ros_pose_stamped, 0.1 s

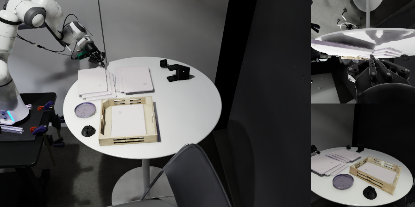R 488 310 51, 59 -64 -49, 73 69 -1, 2. Camera 828 -1202 1006, 0 76 -65, 100 0 0
pose: {position: {x: 0.4884, y: 0.3097, z: 0.0508}, orientation: {x: 0.340, y: 0.794, z: -0.203, w: 0.460}}
gripper: {position: 0.0021}

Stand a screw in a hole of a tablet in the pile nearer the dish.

pose: {position: {x: 0.4893, y: 0.3117, z: 0.0489}, orientation: {x: 0.341, y: 0.796, z: -0.200, w: 0.459}}
gripper: {position: 0.0014}
